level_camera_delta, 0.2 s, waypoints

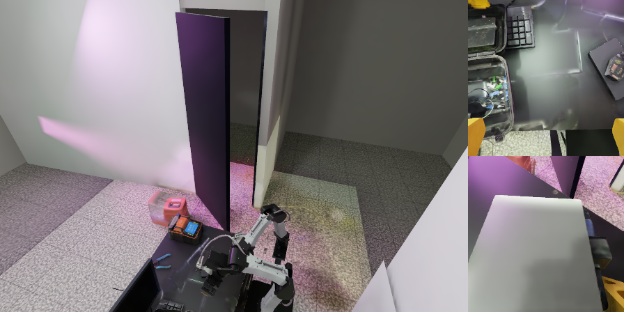R 29 1319 878, -29 63 72, 92 -1 38, 57. L -108 1068 543, -46 87 17, 34 -1 94, 94. Camera 1519, 0 58 81, 100 0 0

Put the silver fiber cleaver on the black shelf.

R530480476500470499460 L500500500
